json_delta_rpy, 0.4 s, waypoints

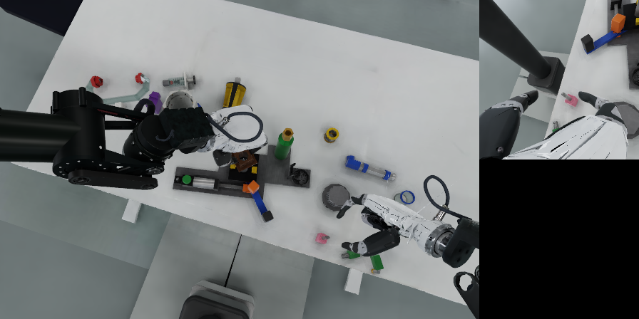R 346 -175 129, -48 54 -69, 87 35 -34, 50, tips 0 94 197, -1 172 206, -11 117 143, -31 122 144, -48 129 144. L 411 49 137, -17 -15 -97, 76 -65 -3, 29, tips 26 102 198, 28 161 207, 31 119 145, 50 121 142, 66 128 140. Camera 241 -21 760, 25 12 -96, 36 -93 -2

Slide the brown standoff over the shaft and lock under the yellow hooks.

{"right": {"position": {"x": 0.0, "y": 0.1, "z": 0.0}, "rotation": {"roll": -0.1, "pitch": 0.0, "yaw": 0.0}, "grip": 0.58, "thumb": {"thumb_x": 0.0, "thumb_y": 0.3, "thumb_z": 0.0}, "index": {"index_x": 0.0, "index_y": -0.2, "index_z": 0.0}}, "left": {"position": {"x": -1.0, "y": 0.1, "z": -6.8}, "rotation": {"roll": 0.0, "pitch": 0.0, "yaw": -0.1}, "grip": 0.00, "thumb": {"thumb_x": 0.0, "thumb_y": -0.1, "thumb_z": 0.0}, "ring": {"ring_x": 0.0, "ring_y": 0.0, "ring_z": -0.1}}}
